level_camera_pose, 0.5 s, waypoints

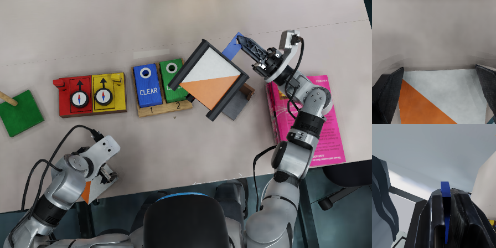R 118 697 348, -78 -26 57, -4 93 36, 8. L -207 909 107, 23 95 21, 65 0 -76, 73. Camera 921, 0 97 23, 100 0 0
R530674337422474557496593536008 L448727277523595521565500424073

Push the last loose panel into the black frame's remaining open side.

R529674337422474557496593536000 L441728270521596520570499428074
